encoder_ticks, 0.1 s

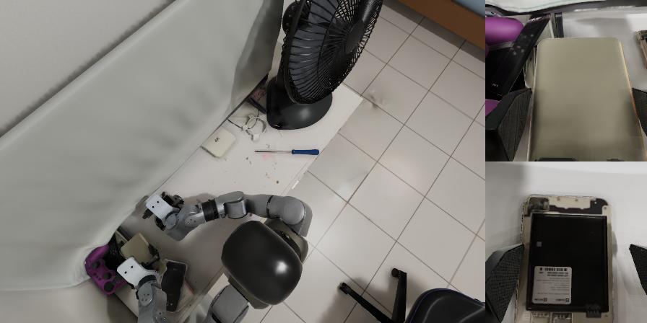R joints -74 14 38 40 84 30 -80, 347 98 23, 64 -4 -77, -1 -100 3, 81. L joints 2 67 30 -29 -87 63 18, 287 251 77, 78 -10 -62, -12 -99 0, 77. Camera 86 -10 884, 18 -21 -96, -76 -65 0
1208,2213,2477,2499,2999,2388,1141,81,2073,2806,2388,1716,1053,2760,2248,77

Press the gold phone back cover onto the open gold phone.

1258,2077,2466,2318,3053,2515,1163,82,2073,2806,2388,1716,1053,2760,2248,67
